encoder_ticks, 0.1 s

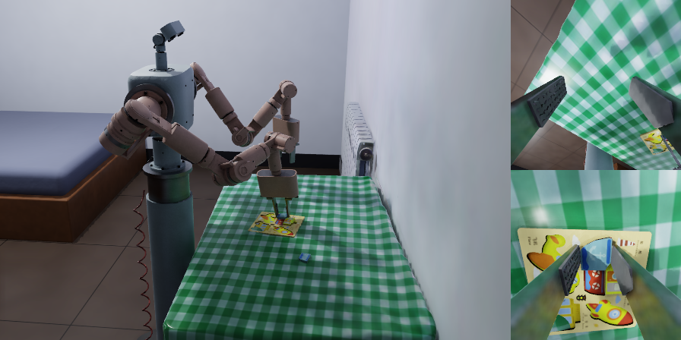R joints -42 108 43 -58 25 89 -29, 434 48 25, 14 19 -97, 98 -19 10, 38. L joints -128 -106 85 -104 26 139 -29, 426 427 126, 2 2 -100, 68 -73 0, 82. Camera 518 -1776 869, -10 93 -34, 99 10 0
1574,3276,2535,1394,2337,3061,1722,38,590,842,3019,861,2345,3625,1718,82

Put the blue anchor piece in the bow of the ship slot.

1574,3276,2535,1394,2337,3061,1722,36,590,842,3019,861,2345,3625,1718,82
